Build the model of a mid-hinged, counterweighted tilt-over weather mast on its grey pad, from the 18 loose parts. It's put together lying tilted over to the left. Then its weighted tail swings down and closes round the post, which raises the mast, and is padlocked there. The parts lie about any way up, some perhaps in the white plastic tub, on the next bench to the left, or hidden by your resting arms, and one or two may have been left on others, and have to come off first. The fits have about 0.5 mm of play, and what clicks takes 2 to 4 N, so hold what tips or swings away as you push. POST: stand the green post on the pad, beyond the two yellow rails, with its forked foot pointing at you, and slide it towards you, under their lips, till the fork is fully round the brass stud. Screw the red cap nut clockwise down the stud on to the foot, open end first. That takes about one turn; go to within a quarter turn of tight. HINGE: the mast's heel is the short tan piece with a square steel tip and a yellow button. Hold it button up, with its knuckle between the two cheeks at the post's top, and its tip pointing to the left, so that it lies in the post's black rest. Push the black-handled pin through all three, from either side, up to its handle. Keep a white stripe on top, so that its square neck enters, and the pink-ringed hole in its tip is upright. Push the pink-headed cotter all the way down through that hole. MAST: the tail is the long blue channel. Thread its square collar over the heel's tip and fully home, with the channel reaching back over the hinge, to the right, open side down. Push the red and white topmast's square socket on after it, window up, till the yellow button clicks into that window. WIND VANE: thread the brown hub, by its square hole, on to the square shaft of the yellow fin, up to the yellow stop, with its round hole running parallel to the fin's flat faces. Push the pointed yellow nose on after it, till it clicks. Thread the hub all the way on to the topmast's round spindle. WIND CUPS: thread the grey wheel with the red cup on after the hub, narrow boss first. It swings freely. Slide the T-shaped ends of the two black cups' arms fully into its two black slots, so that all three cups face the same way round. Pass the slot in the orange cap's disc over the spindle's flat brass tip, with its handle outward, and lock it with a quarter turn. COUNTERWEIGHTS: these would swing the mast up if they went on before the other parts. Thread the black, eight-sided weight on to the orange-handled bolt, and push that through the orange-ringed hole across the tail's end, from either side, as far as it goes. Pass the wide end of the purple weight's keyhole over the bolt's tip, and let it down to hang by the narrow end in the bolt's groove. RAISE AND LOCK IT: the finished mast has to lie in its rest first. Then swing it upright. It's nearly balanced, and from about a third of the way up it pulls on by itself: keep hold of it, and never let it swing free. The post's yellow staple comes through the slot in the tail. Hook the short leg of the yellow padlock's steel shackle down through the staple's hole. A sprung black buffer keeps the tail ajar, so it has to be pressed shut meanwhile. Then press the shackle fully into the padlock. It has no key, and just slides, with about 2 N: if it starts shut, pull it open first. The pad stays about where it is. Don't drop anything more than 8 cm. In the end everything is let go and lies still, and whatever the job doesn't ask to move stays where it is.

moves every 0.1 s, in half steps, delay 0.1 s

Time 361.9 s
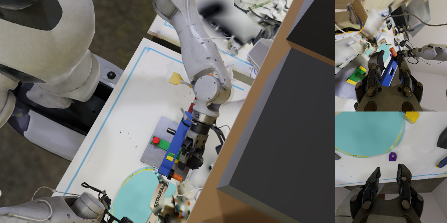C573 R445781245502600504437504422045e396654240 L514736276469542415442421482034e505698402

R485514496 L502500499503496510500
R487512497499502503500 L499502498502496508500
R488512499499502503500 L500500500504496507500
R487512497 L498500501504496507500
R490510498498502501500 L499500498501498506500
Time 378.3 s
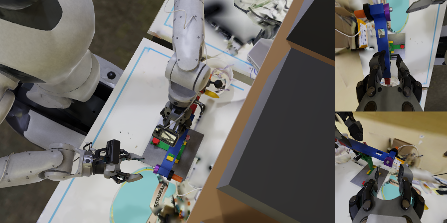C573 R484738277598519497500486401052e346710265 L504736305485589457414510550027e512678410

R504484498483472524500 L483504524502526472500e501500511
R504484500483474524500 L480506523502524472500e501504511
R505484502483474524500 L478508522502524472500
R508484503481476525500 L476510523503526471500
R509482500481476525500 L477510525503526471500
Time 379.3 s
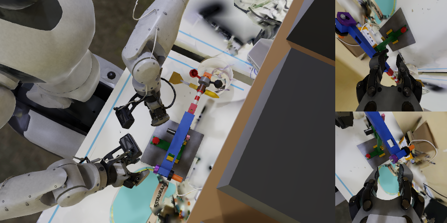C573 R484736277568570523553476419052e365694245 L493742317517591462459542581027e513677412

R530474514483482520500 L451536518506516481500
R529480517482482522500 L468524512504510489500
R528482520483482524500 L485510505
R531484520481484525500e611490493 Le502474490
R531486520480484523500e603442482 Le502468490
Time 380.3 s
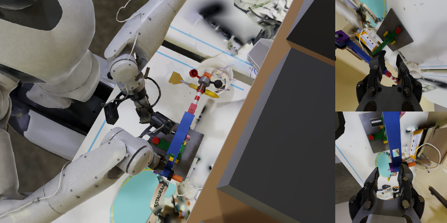C573 R494734284524597507581484444052e410688242 L486747320524590463472543586027e512675407

Le501478493
hold
hold
hold
R499500503e497502499
R497502504505500497500e487512497
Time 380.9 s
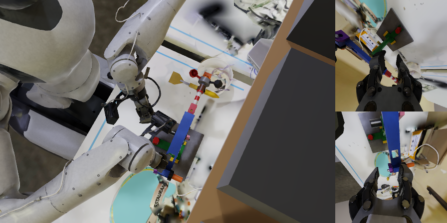C573 R494733284524597507582484445052e411687242 L486747320524590463472543586027e512672407

R493502504514502493500e470524495
R487504497519504488500e450534494
R481504489521506487500e436538494
R474502484520508486500e424536496
R469498473519510484500e413532497
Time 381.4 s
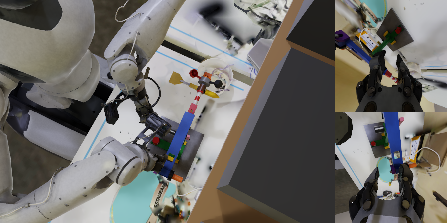C573 R492733284533592520579484441052e401693241 L486747320524590463472543586027e513672407

R462496465514510484500e406522500
R456494457510510484500e403510502
R451490460504506485500e402494505
R447488462496504488500e409480506
R449486470493500490500e418466506
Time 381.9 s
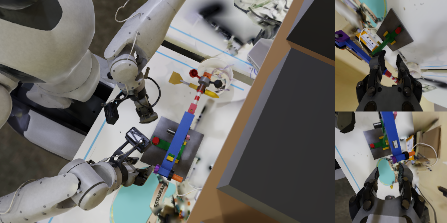C573 R483729277549583526572478435052e379696242 L486747320524590463472543586027e512672407

R453484481489494492500e428458505
R453486492487490496500e442452505
R462488504487488496500e455450505
R467492510486486498500e468452503
R471496514489486501500e480458501
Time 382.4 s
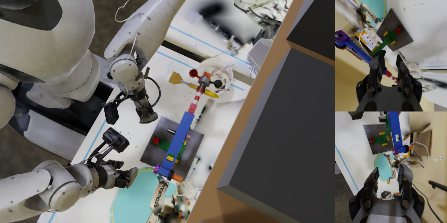C573 R473724275553581523575467443052e364686243 L486747320524590463472543586027e512672407

R480498514492490502500e488466499
R488502511494494501500e496478500
R496502504e497490499
hold
hold
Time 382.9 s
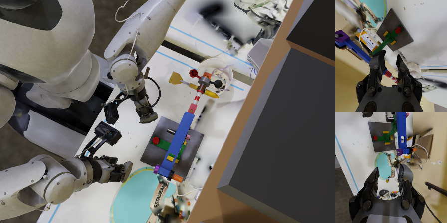C573 R470724277552583522579464450052e361680243 L486747320524590463472543586027e512672407

hold
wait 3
R497500495499502503500e500488500
R490502480495506507500e497470499
R486502463490512512500e499450498
R483502453484516517500e508430498
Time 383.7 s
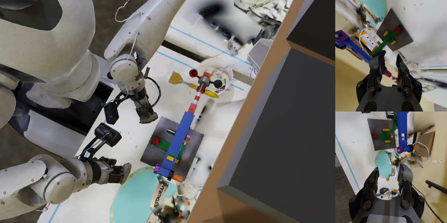C573 R469724275550585519578465448052e362675243 L486747320524590463472543586027e512672407

R482502460481514521500e523414497
R486504478480508523500e541410497
R496504496480504523500e561414496
R505508520482498522500e580424498
R509512540486492521500e587440499
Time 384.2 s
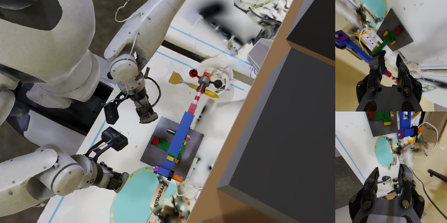C573 R467723270535594501579471446052e370656242 L486747320524590463472543586027e512672407

R510514551491490518500e583458500
R506514548496492513500e568474501
R506510533497494508500e544488502
R502504513e519496502
hold
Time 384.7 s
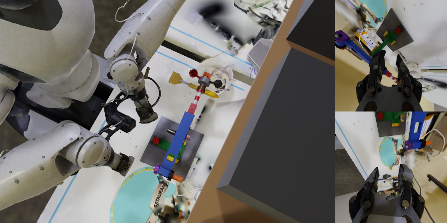C573 R468726280525597497585477452052e387647242 L486747320524590463472543586027e512672406

hold
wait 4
R524508508495500507500 L499510485498502492500
R549514518488498515500 L496520471495506485500
R564516524483496520500 L495528464493508481500
R566518525482496522500 L496530466492508479500
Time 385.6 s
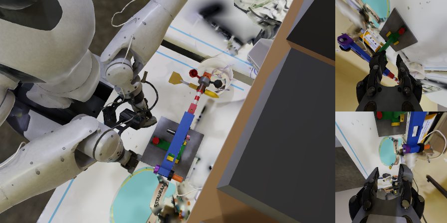C573 R475727282518598492586481453052e399642246 L485749316529586459478548585027e511673402

R558518522485496519500 L496528471495508480500
R559518524487496518500 L494528471495508482500e484504454
R562518525485496519500 L496526466493506481500e482504451
R559516524484496517500 L500522469493506481500
R555516524487498518500e584498583 L500518478495506487500
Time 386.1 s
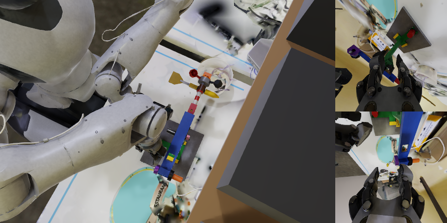C573 R490731286501598479590490457052e427637261 L484755307541577451493557582027e508676391

R551516521488498515500e572498585 L499516485497504490500
R545512513488498511500 L500512487498502492500
R533510512492498511500 L499510489499502494500e489494479
R522508509495498507500e530500550 L501506493e494488483
R520508508496498504500e524494553 L505502497
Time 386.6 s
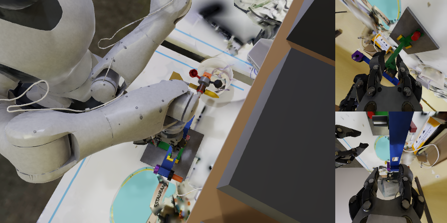C573 R500734291489595471591498458052e443639277 L483758303544573448499559581027e505678386

R519502502493500504500 L504500500
R518502504494500505500
R513506504496498504500
R513508504497498504500e515498542 Le497484490
R511506504497500504500e514496545 Le496482488
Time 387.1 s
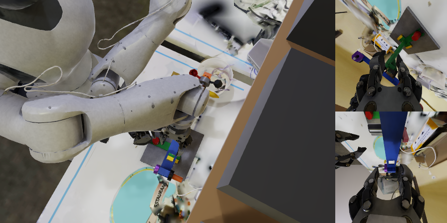C573 R504735292485594468591500459052e448640286 L484758303545573448500559581027e505677385

R515498499493500504500
R512500501
R505504502
hold
hold
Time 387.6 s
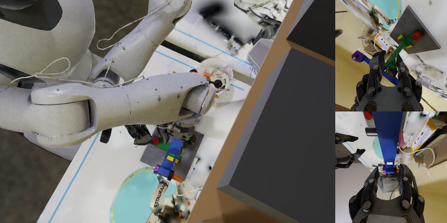C573 R506735293484592466591501459052e450641292 L484758303545572448500559581027e504675384

hold
hold
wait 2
R496516493
R496530488
R495526489
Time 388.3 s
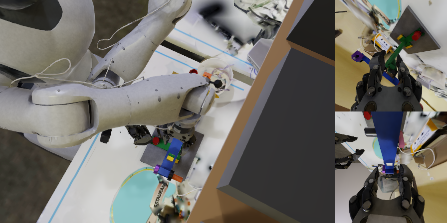C573 R506737292484592465591501459052e450641292 L484758303545572448500559581027e504675384

R495520491
R497520490e503502505
R495520491498500501500e503502505
R495516491
R498512496
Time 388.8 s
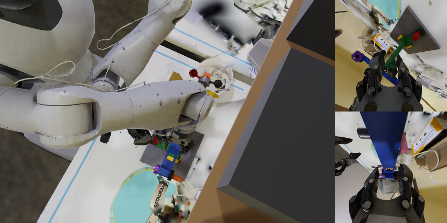C573 R506742290483592465591501459052e451643292 L484758303545572448500559581027e504675384

R498512496
R497512495
R497514495
R497512495
R498506496500500500495
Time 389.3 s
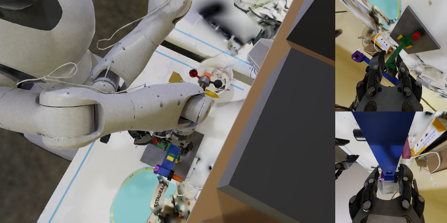C573 R505745289483592465591501460052e452645292 L484758303545572448500559581027e504675384

R498502496500500500495
R499500498500500500494
R499500498502500499494
R499500498501500497494
R499500498499500498494
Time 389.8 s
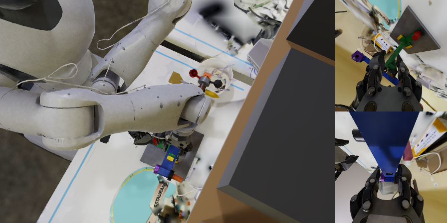C573 R505746289483592465592501460044e452645291 L484758303545572448500559581027e504675384

R502498499500500500494
R502498499500500500494
R501500502500500500494
R501502502500500500495
R501502502500500500495
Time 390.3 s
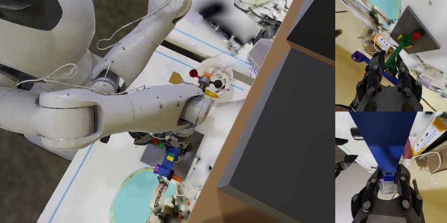C573 R505746288483592465592501460038e452645291 L484758303545572448500559581027e504675384

R500500500500500500507
R500500500
hold
hold
R499508498509500495500
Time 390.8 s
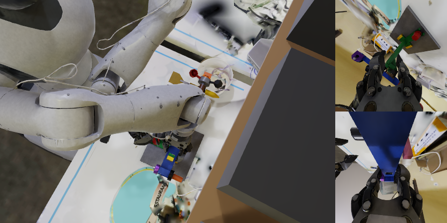C573 R505746288483592465592501460038e451645290 L484758303545572448500559581027e504675384

R498514496521500492500
R496518496528502488500
R496518497529502487500
R495520498531502486500
R496520500532500488500
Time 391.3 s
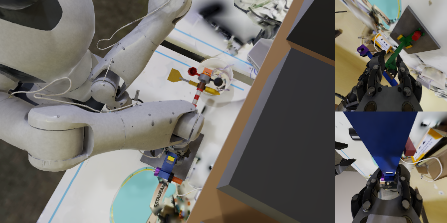C573 R505750288492598483592500460038e447644280 L484758303545572448500559581027e504675384

R496520500532502488500
R498520501531502486500
R496522502531502486500
R496522502532502488500
R497522504532500488500
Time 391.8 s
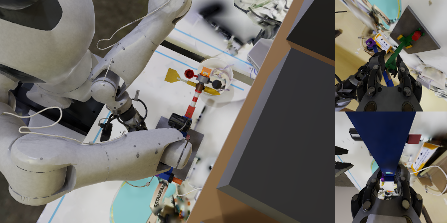C573 R505755288505599510592500460038e439647266 L484758303545572448500559581027e504675384

R498522505532500488500
R498520505532502488500
R499520507532502488500
R500520509532502488500
R502520508530502489500
